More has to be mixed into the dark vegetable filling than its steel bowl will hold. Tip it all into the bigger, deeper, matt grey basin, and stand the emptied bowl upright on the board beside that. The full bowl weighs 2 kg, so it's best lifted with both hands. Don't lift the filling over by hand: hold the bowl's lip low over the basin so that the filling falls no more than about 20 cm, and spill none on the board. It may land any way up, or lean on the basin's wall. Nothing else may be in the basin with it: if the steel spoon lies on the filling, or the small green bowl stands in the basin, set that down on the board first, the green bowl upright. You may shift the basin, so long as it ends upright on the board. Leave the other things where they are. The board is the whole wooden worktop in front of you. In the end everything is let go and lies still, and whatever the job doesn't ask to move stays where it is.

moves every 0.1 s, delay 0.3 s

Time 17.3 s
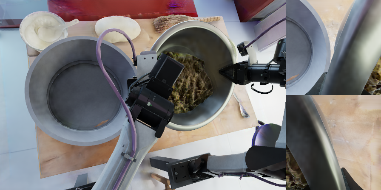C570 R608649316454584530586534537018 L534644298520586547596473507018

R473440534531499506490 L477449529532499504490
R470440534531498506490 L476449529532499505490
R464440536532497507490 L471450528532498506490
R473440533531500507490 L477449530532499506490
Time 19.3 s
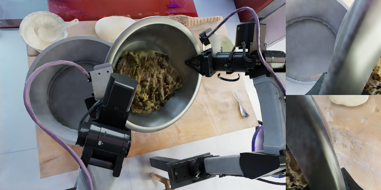C570 R574648321445579527575533557018 L506643288506582557594476525018

R496435537530503510490 L497446541531503508490
R496435537530503510490 L497446541531503508490
R495436536529503509490 L497447541530503508490
R481438536529500509490 L487449536530501508490
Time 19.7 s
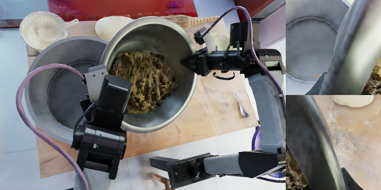C570 R572649321444579526574533558018 L504643288504582557593476527018

R467445535527497509490 L476453529528498508490
R455456533524495510490 L467461522525496508490
R450467532520494509490 L462470517521495508490
R450475532518494509490 L463477517519494508490
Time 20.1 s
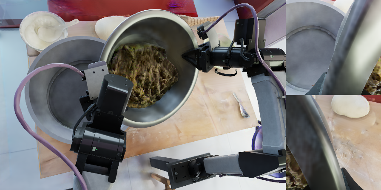C570 R570642325442575533573529562018 L502638291502576565594476525018

R450479535517494508490 L464480521518495508490
R451480535517494509490 L465481523518495508490
R450477535518495509490 L464479524519496508490
R450473534519495510490 L463477525520496509490
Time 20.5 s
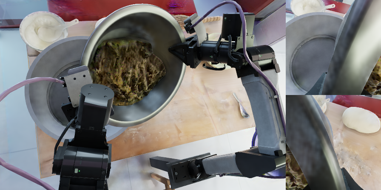C570 R555639327437570533567528569018 L491635287494572570592478531018

R449470534520495511490 L463474525521497510490
R448469534520495511490 L462473525521497511490
R447468534521496512490 L461472525522497511490
R447467534521496512490 L461471525522497511490
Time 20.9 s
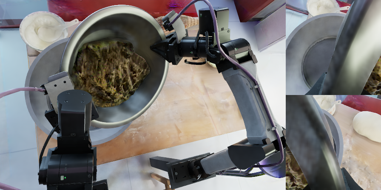C570 R542643329433569528560529575018 L481638283487571569590479539018

R446466533520496513490 L461470525522497512490
R448464533520496513490 L462469526522497512490
R452462532521497514490 L465467527522498513490
R459461531520498514490 L469465527521500513490
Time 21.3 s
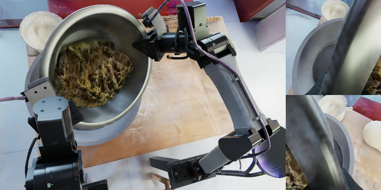C570 R527646331429567523553528580018 L471641280480570569587480546018

R464459529520499514490 L473463528521501513490
R467457529520499514490 L476462528521501513490
R471457528520500514490 L479462528521502512490
R474458527520500513490 L481463528521502512490
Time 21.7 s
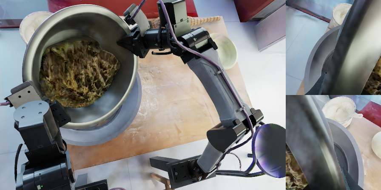C570 R516648332427566520548528583018 L463643279474568568584481551018

R476459526519501513490 L483463527520503512490
R476458526519501513490 L483463527520503512490
R476457525519501513490 L483462527520503512490
R476457525519501513490 L483462527520503512490
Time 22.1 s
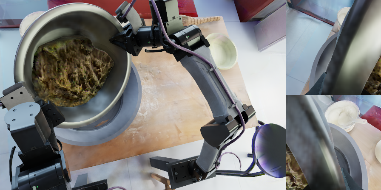C570 R511648333426564519545527585018 L459643278471567568583482553018

R478458525518501513490 L484462527520503512490
R482458524518501513490 L487463527520504512490
R484459523518502513490 L489463527519504512490
R487459522517502513490 L490462527519505511490
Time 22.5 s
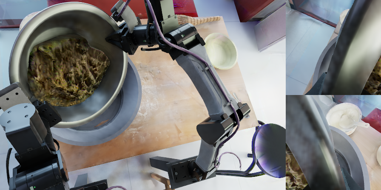C570 R508648334425564518544527586018 L457643278469566568582482554018

R487458522517502513490 L490462527519505512490
R487458522517502513490 L490462527519505512490
R487458523517502513490 L491461527519504511490
R487459522517502513490 L491461526519504511490
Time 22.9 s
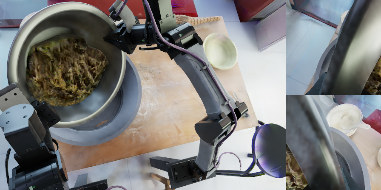C570 R507648334425563518543527586018 L456643278469566568582482555018

R487460521517502512490 L492461525518504511490
R488464520515502511490 L493464523516504510490
R490469517513502510490 L495468521515503509490
R492474516512502509490 L497472518513503507490
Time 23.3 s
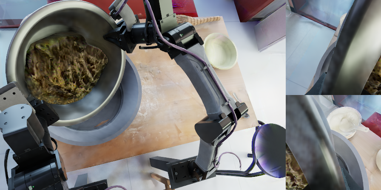C570 R506646335424562520543525587018 L455642279468563571582482554018

R493479513510501508490 L498476516511503506490
R494483511508501506490 L499479514510503505490
R496486510507501505490 L501482512508503503490
R497489508506501504490 L502486510507503502490
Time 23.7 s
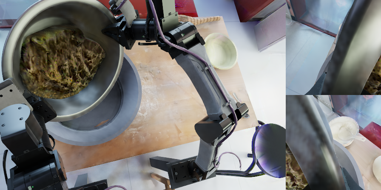C570 R505642337421557523542522588018 L454638281465557574583483552018

R498492507505501503490 L502488509506502501490
R499493506504501502490 L502490507505502500490
R499495505504501501490 L502491506505502500490
R499496504503501501490 L503493504504502499490
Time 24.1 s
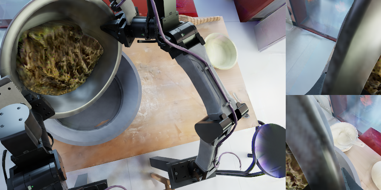C570 R503639339419553525541521589018 L453636283464554576584484552018

R499496503503501501490 L502493503503501499490
R498496503504501501490 L502495502
R498496503504501501490 L501496501
R498496503504501500490 L501496501
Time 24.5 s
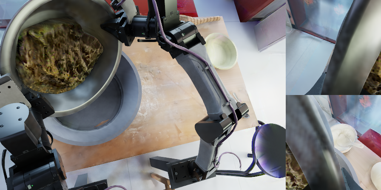C570 R504639340419552526542521588018 L453635284464552577585484550018

R498494503505501500490 L502495501
R499493503505501501490 L502495501
R499493504505501501490 L502496501
R498493506507501502490 L500496503504500500490
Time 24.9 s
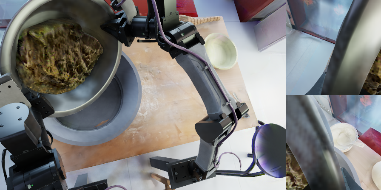C570 R504640339419553525542522588018 L453635284464552577585485550018

R496493508508501504490 L498496504506500502490
R493494512511501507490 L494497507509500506490
R488494515514500511490 L491497510512499509490
R484491517517500515490 L487494512515499513490
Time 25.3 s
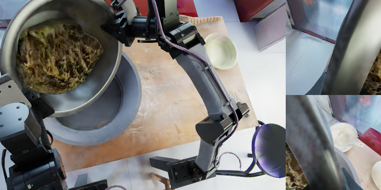C570 R504640339419552526542522588018 L453635284464552578585485550018

R480486518520499518490 L484488512518499516490
R479477519523499521490 L483481512521499519490
R479470519526500523490 L482474513523499521490
R480464518528500524490 L484470512525499522490
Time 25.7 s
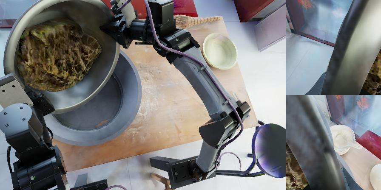C570 R503646342417547529543521588018 L451641287463547580587487548018

R483462517528500525490 L485468511525499523490
R485462515529500525490 L488470510525499522490
R487466513529501525490 L489473508524499522490
R490473509528500525490 L493479503523498522490
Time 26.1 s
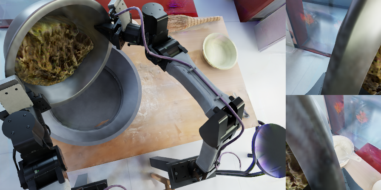C570 R498648345411532534540516590018 L447642290458530585589493546018

R491480505527499525490 L495484499522498522490
R495486500525499524490 L500488493520497521490
R499486496524499523490 L503489489519497520490
R501483494521499520490 L504486488516498517490
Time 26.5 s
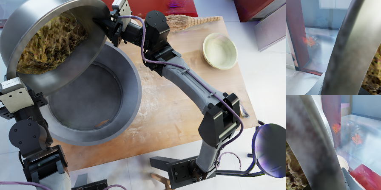C570 R497644349408509539540506592018 L446639293456505590590501544018

R503478493521500519490 L504483488515498515490
R504475492520500518490 L505482488514498514490
R506477491521501517490 L506485487514498513490
R505482492518501514490 L505490489510498510490
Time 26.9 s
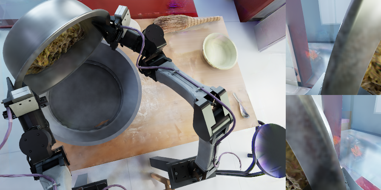C570 R496647349408493538538502592018 L447641292456489589589508545018

R505489492515501513490 L505495490508498508490
R505495493513501512490 L505500490506498507490
R503502494510501509490 L503507492503498504490
R499516498505501504490 L500518496
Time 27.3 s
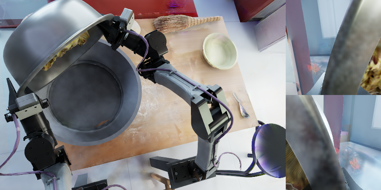C570 R498641347409479537539496592018 L449636290459473587588512546018

R493536504498501497490 L494537503491498493490
R489548510493501492490 L490549508486498488490
R487554512491501490490 L488554510484498486490
R485556513490501490490 L487556511483498485490
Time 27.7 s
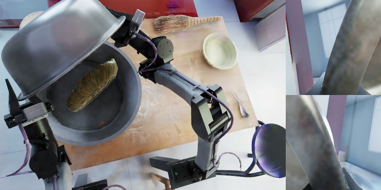C570 R502627343415458531540486591018 L453623286465452581586519548018

R486556514490501490490 L486554512483498486490
R487554515489502491490 L487551513483498487490
R489547513490502492490 L489543513484498489490
R493534510493503494490 L491532510487499491490
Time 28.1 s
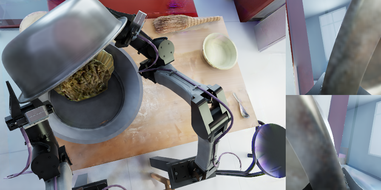C570 R502626342415457530539484591018 L453624284465451580586518549018

R496520507496503496490 L493521509491499493490
R498511505499503498490 L495514506493500495490
R499508504500503499490 L496511505494500496490
R499508504500503499490 L496511505494500496490
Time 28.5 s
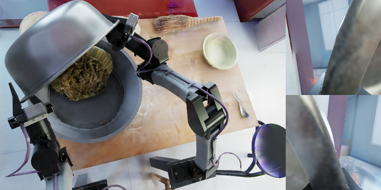C570 R499637344412465532537490592018 L452633286461461584586516548018

R499507504500503499490 L496511506495500496490
R500507504 L496511506495500497490
R500506503 L496511505496500497490
R500506503 L497510505496500497490
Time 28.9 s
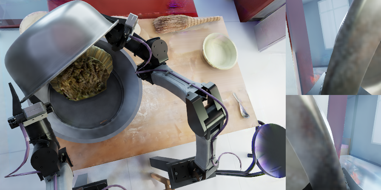C570 R499637345412466532537490592018 L451633286461463584586516548018

R500506503 L497510505496500497490
R500506502 L498510504496500498490
R500506502 L498509503496500498490
R500505501 L498509503497500498490
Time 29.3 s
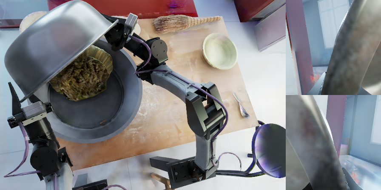C570 R499637345412465533538491592018 L451633287460463584587516548018

R500505501 L498509503497500498490
R501504503499501496490 L499506504495500496490
R501503504497501494490 L499505505493500494490
R501501506493500490490 L500502506490500490490
R502498506490500485490 L501501507487499486490
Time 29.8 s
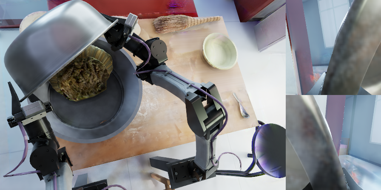C570 R499638345413465534539491592018 L451633287460464584587515547018

R504493506486500481490 L503499506485500482490
R507488504485499478490 L506496505483500480490
R512481500486500478490 L511490502484501479490
R517469495488500479490 L514480499486502481490
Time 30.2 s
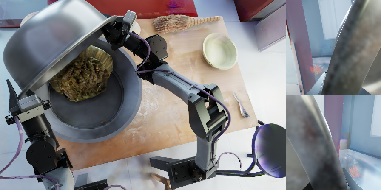C570 R498639347411475537539497592018 L450634289456477587587513547018

R529459490491502482490 L522471497491504484490
R539451485494503485490 L528465497494507487490
R549451483498505489490 L535465499498509491490
R552455483499506492490 L536467501500511494490
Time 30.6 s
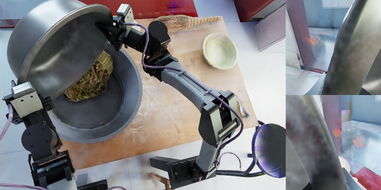C570 R500647347408507539539511591018 L450639290453513587588503547018

R550460484501506495490 L534470503501511497490
R550465484500507496490 L534473504501511498490
R551465484501507497490 L535472506502512498490
R553462484502508498490 L536470507503512499490
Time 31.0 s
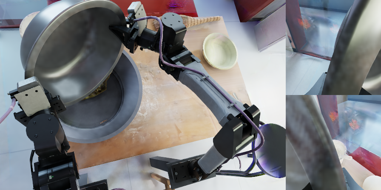C570 R512645344413527541546516587018 L459638289460531586590495543018

R554460484502508498490 L537469509504513499490
R554459484502509498490 L537469511504513499490
R553462485502509498490 L536471512503514498490
R553465483501509498490 L537474512502514498490
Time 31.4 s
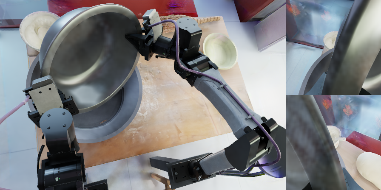C570 R525647339419539543553520582018 L468640289469543585592491538018

R553466483501509497490 L538477511502514497490
R552467482501508497490 L538478511502513497490
R552468481500508497490 L539479512502514497490
R552470480500509497490 L539480512502514497490
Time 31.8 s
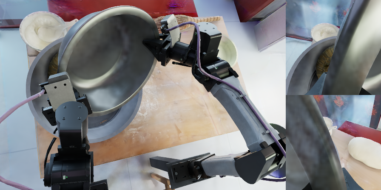C570 R540646335425547547561522576018 L478639290479551584594487531018

R551472479499509498490 L539481512501514497490
R550474478499509498490 L539483512501515497490
R550476477498510499490 L540484512500515498490
R550478476498510499490 L540485512500515498490
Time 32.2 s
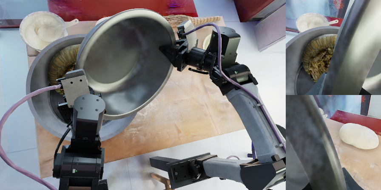C570 R554646331433556548569523569018 L489640292489558580595483525018

R550480475497510499490 L540486512499515498490
R549481474497510500490 L540487512499516498490
R547482474496510500490 L540488511498516498490
R547482473496510500490 L540488511498516498490
